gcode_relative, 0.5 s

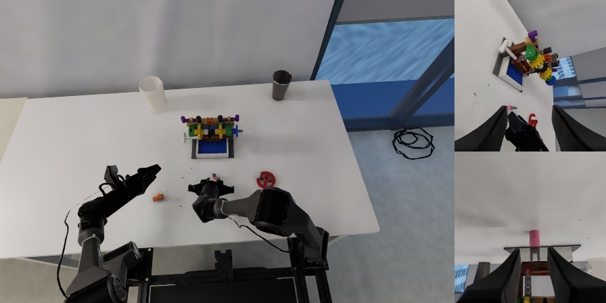R 270 16 47, 70 -9 -71, 12 99 -1, 31. L 248 203 203, 71 -58 -39, 7 -49 87, 53. Camera -124 -39 979, 49 0 -87, -5 -100 -3

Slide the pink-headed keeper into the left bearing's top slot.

T1 G91 G1 X1.3 Y0.1 Z-1.2 A0.0 B0.0 C0.0 S30.7
